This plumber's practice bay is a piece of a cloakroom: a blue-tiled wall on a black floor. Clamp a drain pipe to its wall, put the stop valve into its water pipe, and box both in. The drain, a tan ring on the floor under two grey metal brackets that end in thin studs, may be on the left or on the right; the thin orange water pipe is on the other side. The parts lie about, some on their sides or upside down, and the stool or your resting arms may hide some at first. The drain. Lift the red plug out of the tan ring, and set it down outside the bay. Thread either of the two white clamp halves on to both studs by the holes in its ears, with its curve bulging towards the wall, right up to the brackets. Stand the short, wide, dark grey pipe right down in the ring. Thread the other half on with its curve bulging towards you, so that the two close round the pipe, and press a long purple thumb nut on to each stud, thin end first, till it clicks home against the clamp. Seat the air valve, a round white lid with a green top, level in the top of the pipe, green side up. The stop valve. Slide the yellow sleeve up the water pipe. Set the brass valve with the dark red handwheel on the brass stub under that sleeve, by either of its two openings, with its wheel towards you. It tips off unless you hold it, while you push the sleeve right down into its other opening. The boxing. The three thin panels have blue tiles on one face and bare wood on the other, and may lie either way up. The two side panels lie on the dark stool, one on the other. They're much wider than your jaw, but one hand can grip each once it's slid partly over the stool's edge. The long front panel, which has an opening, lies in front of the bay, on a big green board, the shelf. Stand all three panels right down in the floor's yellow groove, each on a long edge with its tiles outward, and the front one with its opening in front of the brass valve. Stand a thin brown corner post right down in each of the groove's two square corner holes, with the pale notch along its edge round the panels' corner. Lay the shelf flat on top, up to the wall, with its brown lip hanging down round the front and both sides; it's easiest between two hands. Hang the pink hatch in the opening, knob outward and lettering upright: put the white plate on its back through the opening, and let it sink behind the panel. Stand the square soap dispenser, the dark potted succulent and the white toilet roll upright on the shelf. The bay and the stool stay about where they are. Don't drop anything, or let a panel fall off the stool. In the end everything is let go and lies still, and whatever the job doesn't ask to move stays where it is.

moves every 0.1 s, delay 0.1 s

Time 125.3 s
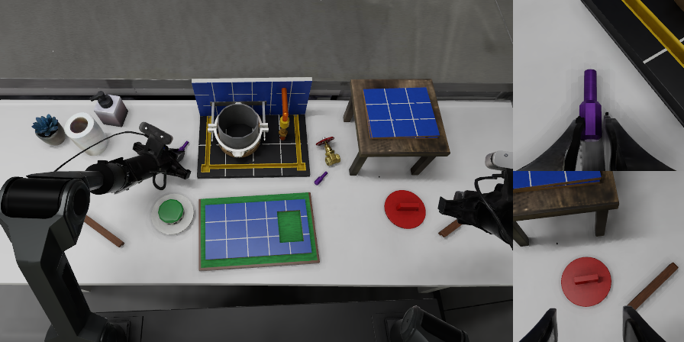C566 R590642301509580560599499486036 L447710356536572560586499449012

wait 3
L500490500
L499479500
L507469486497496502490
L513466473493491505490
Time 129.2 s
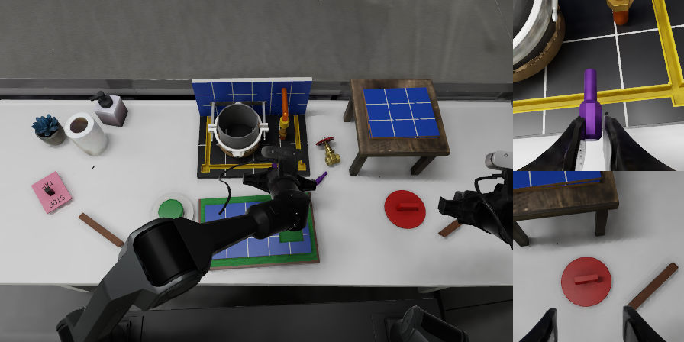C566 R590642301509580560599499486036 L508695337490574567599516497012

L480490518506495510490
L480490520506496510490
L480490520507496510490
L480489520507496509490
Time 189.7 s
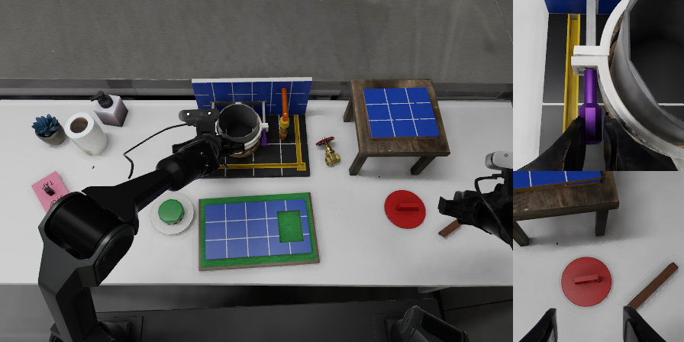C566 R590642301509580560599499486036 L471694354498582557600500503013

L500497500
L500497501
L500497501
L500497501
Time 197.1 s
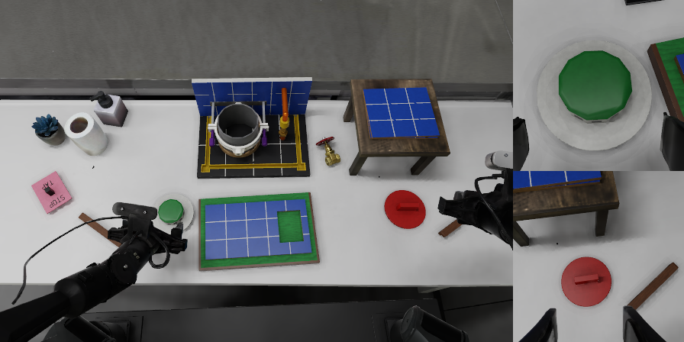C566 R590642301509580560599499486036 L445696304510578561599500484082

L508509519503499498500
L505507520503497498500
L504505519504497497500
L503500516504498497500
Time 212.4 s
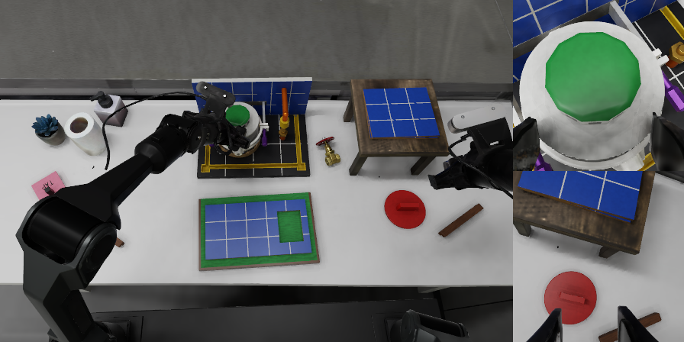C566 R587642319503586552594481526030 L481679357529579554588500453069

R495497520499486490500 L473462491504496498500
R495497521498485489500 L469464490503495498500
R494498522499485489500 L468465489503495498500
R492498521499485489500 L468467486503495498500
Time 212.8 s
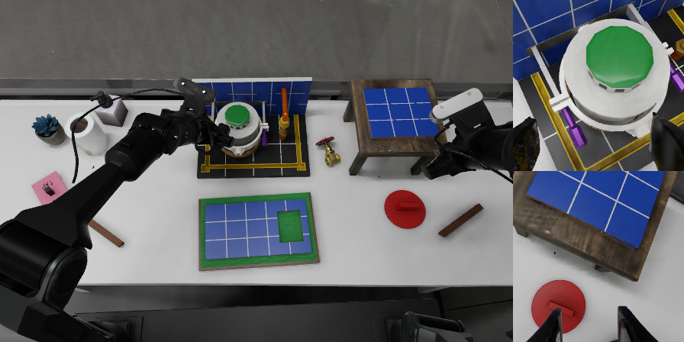C566 R585643326503587549587474542030 L472669352527579555590500456069

R492498520499485490500 L469469485502495499500
R491497520500485490500 L469472483502494499500
R490497520500485489500 L469474482502494498500
R489497520500485489500 L468476482502494499500
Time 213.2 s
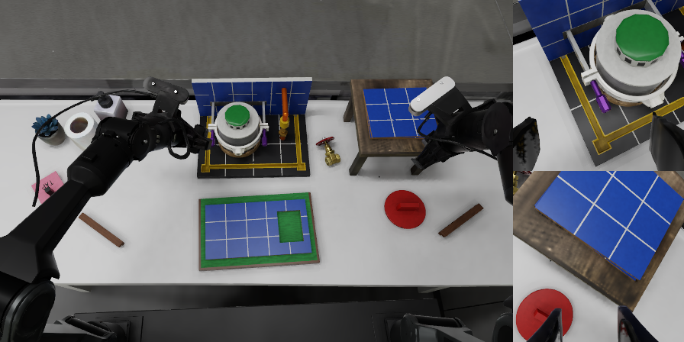C566 R581645334502588547577469556030 L461660345524579557592500461069

R488497520500485489500 L467479484501494499500
R488497519501485489500 L466482485501493499500
R487496518501485489500 L464485486501493499500
R486496518501485489500 L464487487500492499500
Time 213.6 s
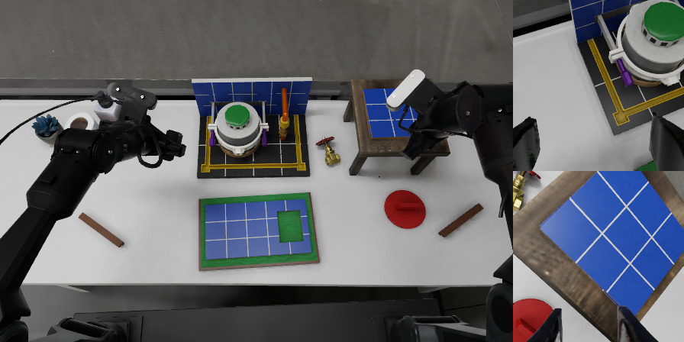C566 R575648342502590544563464569030 L449653338519579558595501468069

R486496518502485490500 L464488487500491499500
R486496517502485490500 L463490487499491499500
R492492510502490492500 L476494494500494498500
R490492509503489492500 L478495492500494498500
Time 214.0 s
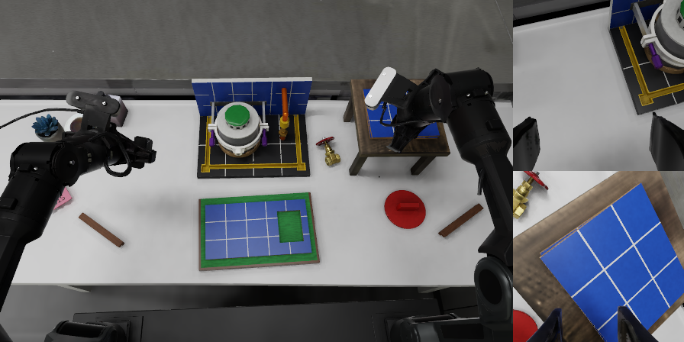C566 R569651348502590543550462578030 L438649332513579559597501476069

R488492511503488491500 L475495489500492498500
R485494513502486490500 L468494485499490498500
R490491509503490492500 L478496491499493498500
R489490508503489492500 L480498489499494498500
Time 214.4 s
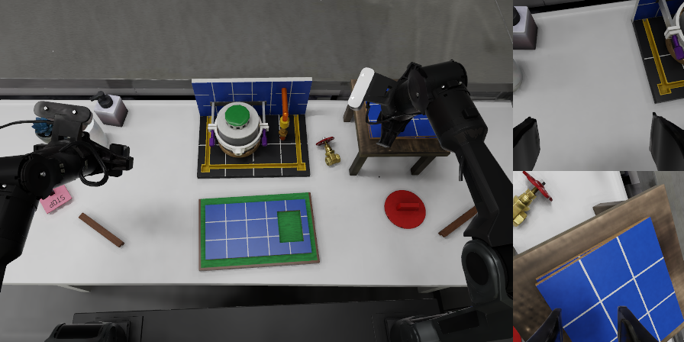C566 R563654353503591541536460585030 L427646325507580560599501486069

R487490509503488491500 L478498485499493498500
R483492512504486490500 L472497480499491498500
R489489507504489492500 L482499488499493498500
R489491506503489492500 L484500486498493497500
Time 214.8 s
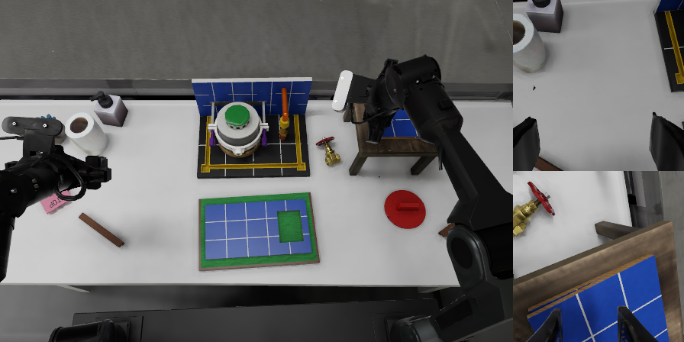C566 R556658358503591541522460589030 L419644317502580560600502494069

R487493507503488491500 L482500481498492497500
R484496508503486490500 L477500475498490497500
R489491504503490492500 L486502485499494497500
R490496502502490492500 L489503483499494497500
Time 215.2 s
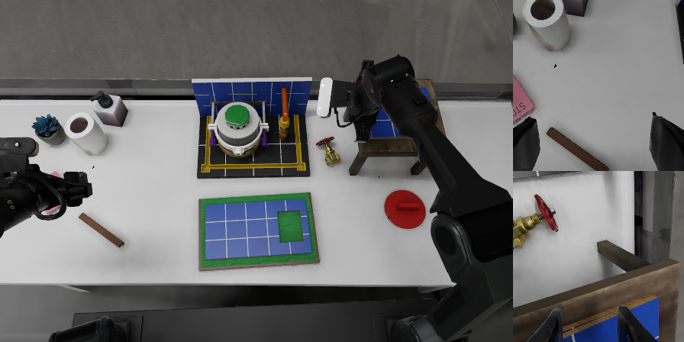C566 R550663361504592539508461592030 L413643308496580559600502504069

R489502500501489491500 L489504478498492496500
R487509500500487489500 L486503471498490496500
R492501499502490492500 L491504483498493496500
R492503496501490492500 L497504498499497496500
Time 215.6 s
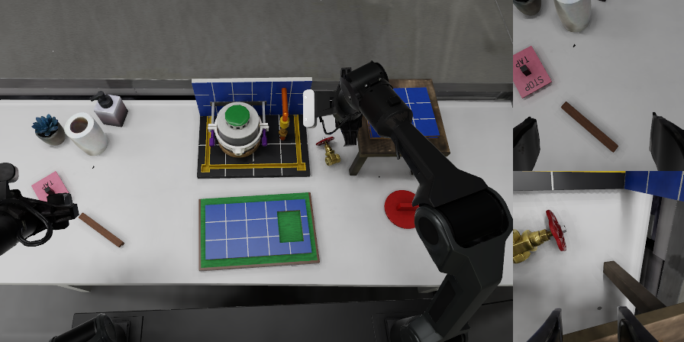C566 R544671362506593536495464593030 L409642297490580559599502514069

R492507493500489491500 L500504507499500496500
R492512492498488489500 L500505510499500495500
R494505493499490491500 L500505511499500495500
R497500493500491492500 L500505511499500496500
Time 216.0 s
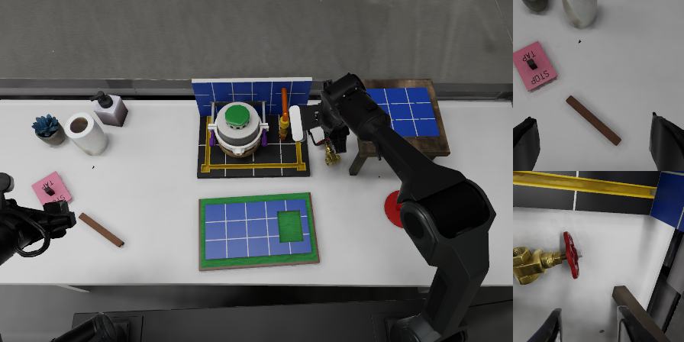C566 R539681360509594533483469594030 L409641295489580559599503515069

R499496494501492493500 L499504510499500497500
R500495494501493493500 L499502507
R500494494501493493500 L499499506
R502491494502494494500 L500498504
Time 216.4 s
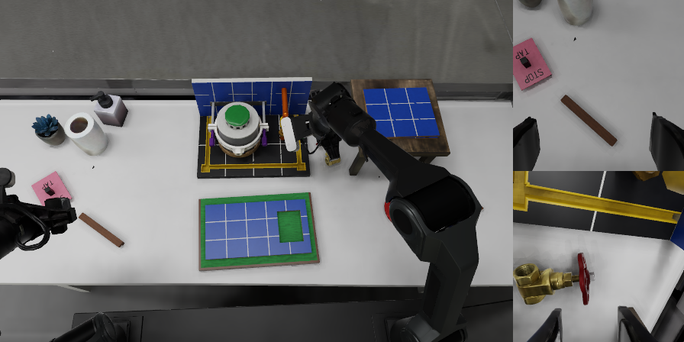C566 R536687359510595530475473593030 L408643296491581558599500515069

R503488495502494494500 L500498502
R504487495502495495500 L500498501
R504487495502495495500 L500498500
R504487495502495495500
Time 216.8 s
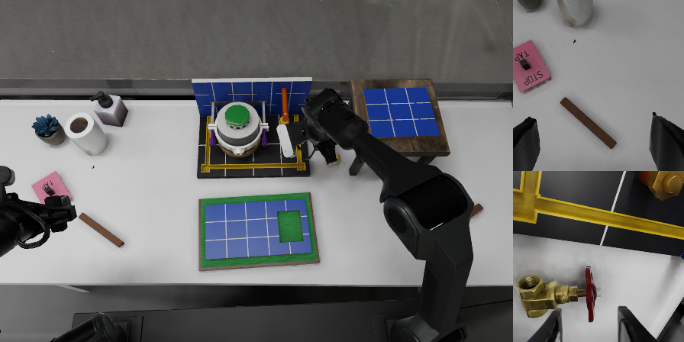C566 R534690358511595529471475592030 L408643297492581558599500515069

R504486495502495495500
R505483496502496495500
R507480497503497495500
R507479497503498496500
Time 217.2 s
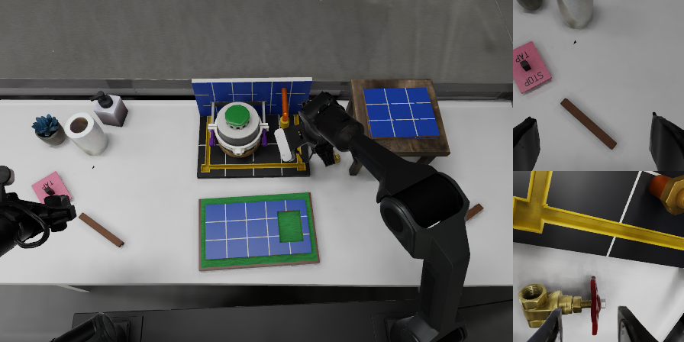C566 R533693358512595528468477592030 L408643297491581558599500515069

R508477498503498496500
R508477497503498496500
R507479497503499497500
R505483497
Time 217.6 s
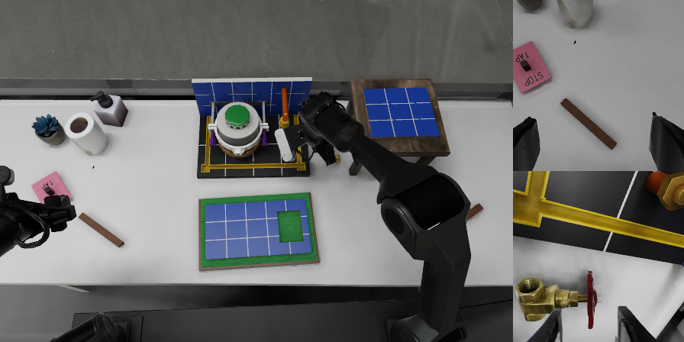C566 R534691358513594531466475591030 L408643297491581558599500515069

R504491498
R502497498
hold
hold
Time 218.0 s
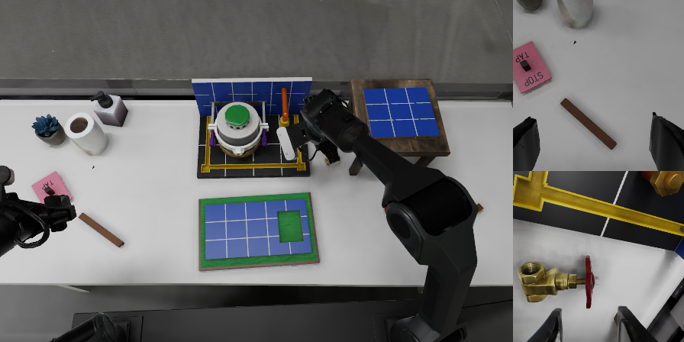C566 R535687358514594532465474590030 L408643297491581558599500515069

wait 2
R504511505
R508520508
R509522508499501500500
R508525510
R507524510
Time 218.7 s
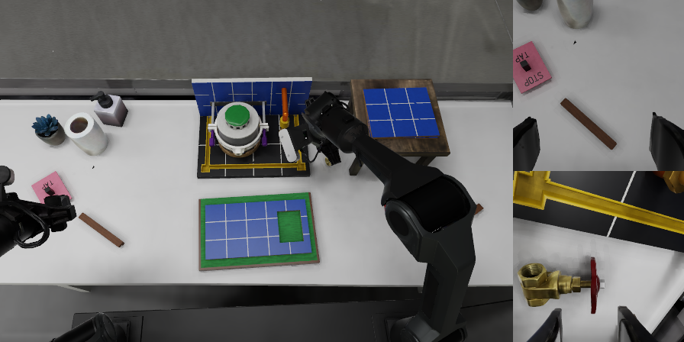C566 R536691358515594531466476591030 L408643297491581558599500515069

R506522509
R504516507
R503514507
R503513507
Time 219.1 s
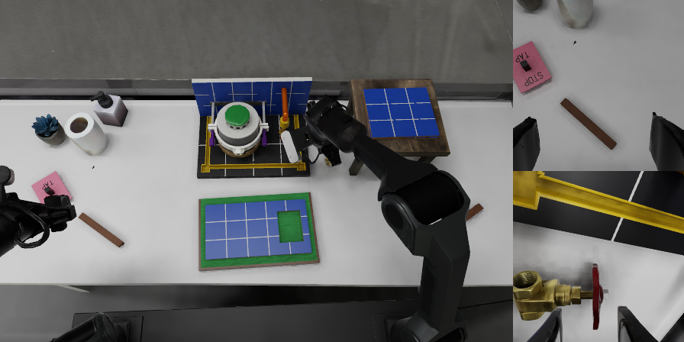C566 R538696360515594530466476591030 L408643297491581558599500515069

R503514507
R503513506
R503513506
R503513506
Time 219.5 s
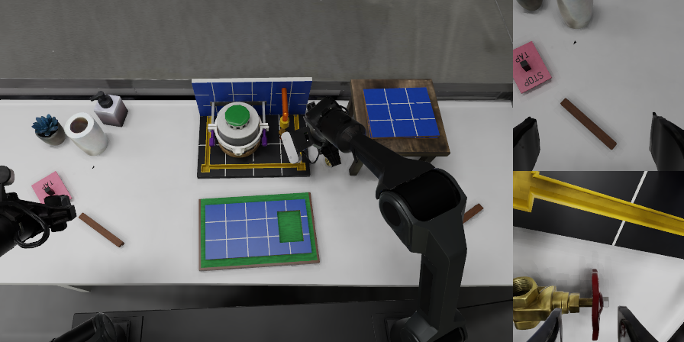C566 R538698360515594530465476591030 L408643297491581558599500515069

R503512505
R502509504
R502507504
R502506504501502501470
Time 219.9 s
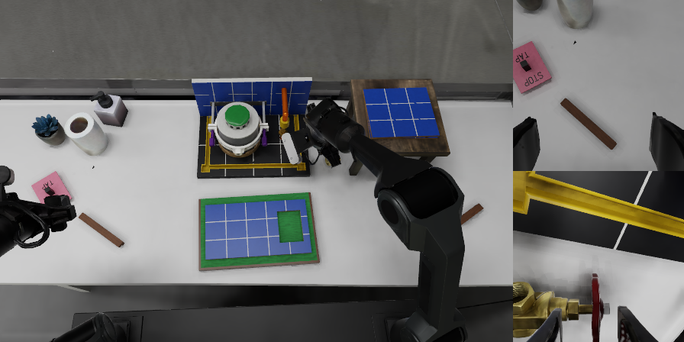C566 R538700361515594530465476591030 L408643297491581558599500515069

R502506504501502501470
R501506503501502501484
R501506502
R501505501
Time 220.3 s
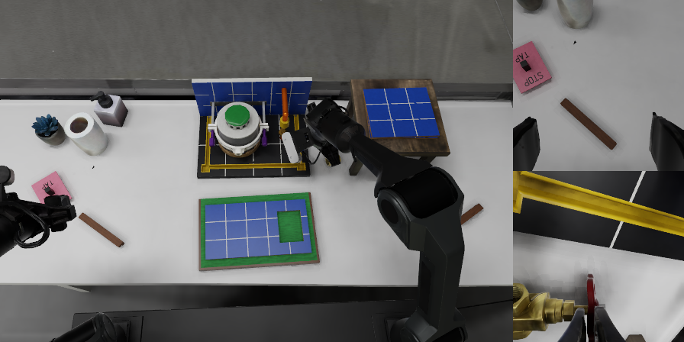C566 R539700362515594531466475591004 L408643297491581558599500515069

R501505501
R501505500
R501505500
R501505500
R500505499
